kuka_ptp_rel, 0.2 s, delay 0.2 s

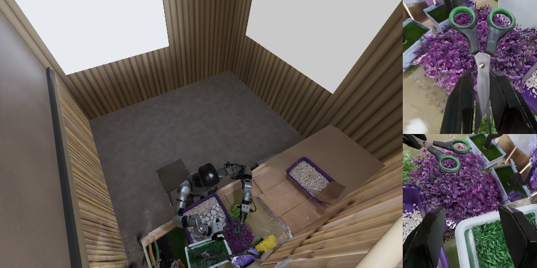R joints -76 -42 18 -16 22 70 59, 332 -13 175, 35 73 -59, 94 -29 20, 48. L joints -14 79 13 -32 -79 46 -7, 299 150 111, 69 -52 -49, -62 -79 -4, 14. Camera 456 -201 1433, -55 22 -80, 38 93 0

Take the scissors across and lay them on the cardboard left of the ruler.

R: PTP_REL {A1 6.21, A2 -3.34, A3 -6.59, A4 -3.22, A5 1.04, A6 0.52, A7 0.24}
L: PTP_REL {A1 6.98, A2 -5.03, A3 7.79, A4 -0.42, A5 0.81, A6 1.60, A7 -0.39}
L: GRIP(0.0)
